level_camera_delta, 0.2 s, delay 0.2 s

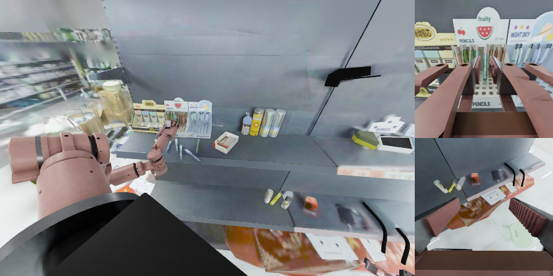R 684 745 157, 39 69 61, 83 3 -56, 81. L -202 416 766, 6 5 100, 100 2 -6, 16. Base. Head 34 34. Camera 529, 0 58 82, 100 0 0

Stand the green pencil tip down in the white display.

R500500500500500500500 L535521467456497503513 B500500500 E500500
